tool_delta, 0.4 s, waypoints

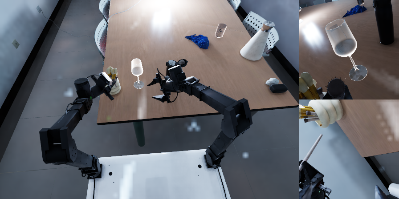R 0 683 531, -80 56 20, 37 73 -58, 68. L -213 655 578, 62 23 75, 66 38 -65, 10. Camera 881, -1 82 57, 100 2 0

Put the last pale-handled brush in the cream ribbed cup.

R499501493499500500501 L490454502508485480490
